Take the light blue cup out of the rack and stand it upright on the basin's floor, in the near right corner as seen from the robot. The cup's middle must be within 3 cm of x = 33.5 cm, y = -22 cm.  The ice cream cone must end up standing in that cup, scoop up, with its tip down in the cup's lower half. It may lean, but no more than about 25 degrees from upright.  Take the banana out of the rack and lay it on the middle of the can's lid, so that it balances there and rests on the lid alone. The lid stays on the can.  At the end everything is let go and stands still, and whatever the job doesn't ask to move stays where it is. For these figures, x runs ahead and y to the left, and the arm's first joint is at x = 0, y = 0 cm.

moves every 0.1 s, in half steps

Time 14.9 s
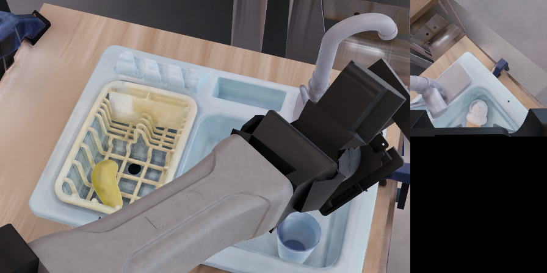C558 R532665339540575553555526421045

R490510512
R492506506
R497502503
hold
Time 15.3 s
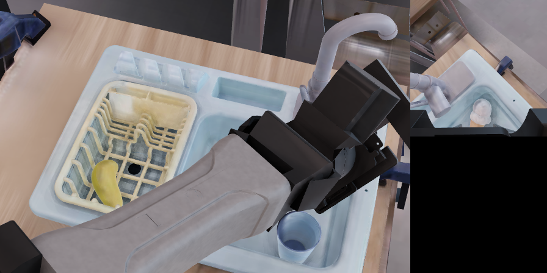C558 R531666340539575554555528421045

hold
hold
hold
R503518503501500496500
R505534510504500495500
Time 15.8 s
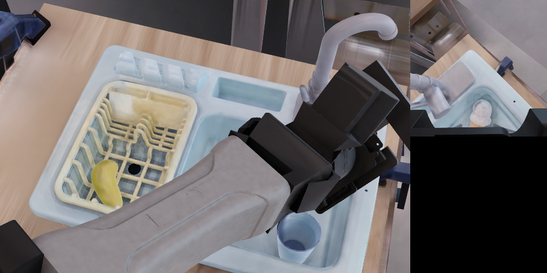C558 R531667340539574554555528422045

R503548511501500496500
R504546514
R508534515501502496500
R509530511
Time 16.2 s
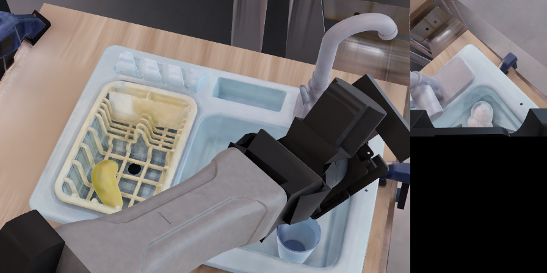C558 R531673343540573556556529423045

R508532509
R507530504
R506530502494502504500
R503528499492502504500
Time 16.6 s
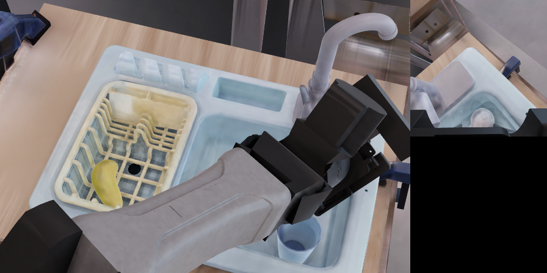C558 R533676345541571557557529423045

R503530499492502506500
R500532500492502506500
R502522501492502504500
R504504501
